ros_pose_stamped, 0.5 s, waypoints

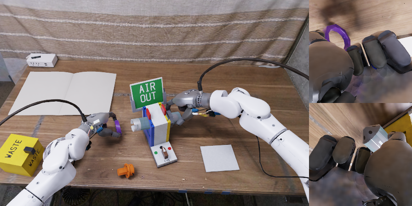R 585 -98 101, -11 33 -94, -95 -31 0, 45, tips -17 -140 238, -16 -193 238, 4 -138 136, 28 -137 128, 36 -151 114. L 577 147 39, 12 -36 -92, 95 32 0, 63, tips -63 133 223, -62 208 224, -24 140 124, -1 144 121, 16 150 113. Camera 27 -1 824, 66 -2 -75, -1 -100 1
right_pose: {position: {x: 0.5850, y: -0.0981, z: 0.1012}, orientation: {x: -0.796, y: 0.579, z: 0.146, w: 0.104}}
right_gripper: {position: 0.0455}
right_thumb: {thumb_x: -0.0168, thumb_y: -0.1397, thumb_z: 0.2376}
right_index: {index_x: -0.0157, index_y: -0.1934, index_z: 0.2380}
right_middle: {middle_x: 0.0036, middle_y: -0.1384, middle_z: 0.1360}
right_ring: {ring_x: 0.0284, ring_y: -0.1367, ring_z: 0.1277}
right_little: {little_x: 0.0363, little_y: -0.1509, little_z: 0.1140}
left_pose: {position: {x: 0.5769, y: 0.1469, z: 0.0387}, orientation: {x: 0.571, y: 0.797, z: -0.114, w: 0.157}}
left_gripper: {position: 0.0632}
left_thumb: {thumb_x: -0.0627, thumb_y: 0.1331, thumb_z: 0.2233}
left_index: {index_x: -0.0616, index_y: 0.2078, index_z: 0.2236}
left_middle: {middle_x: -0.0242, middle_y: 0.1403, middle_z: 0.1245}
left_ring: {ring_x: -0.0006, ring_y: 0.1438, ring_z: 0.1210}
left_little: {little_x: 0.0161, little_y: 0.1503, little_z: 0.1133}

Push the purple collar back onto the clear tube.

right_pose: {position: {x: 0.5834, y: -0.0926, z: 0.1018}, orientation: {x: -0.797, y: 0.577, z: 0.145, w: 0.103}}
right_gripper: {position: 0.0000}
right_thumb: {thumb_x: -0.0169, thumb_y: -0.1395, thumb_z: 0.2377}
left_pose: {position: {x: 0.5735, y: 0.1443, z: 0.0528}, orientation: {x: 0.571, y: 0.799, z: -0.114, w: 0.151}}
left_gripper: {position: 0.0198}
left_little: {little_x: 0.0160, little_y: 0.1504, little_z: 0.1132}
